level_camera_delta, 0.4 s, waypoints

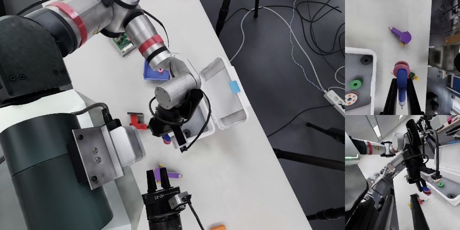R -46 605 -76, -19 11 98, 78 62 8, 33. L -36 734 54, -22 88 -42, -83 -40 -39, 16. Camera 918, 0 99 15, 100 0 0

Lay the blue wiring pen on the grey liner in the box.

R500500500500500500501 L574563575548509474484
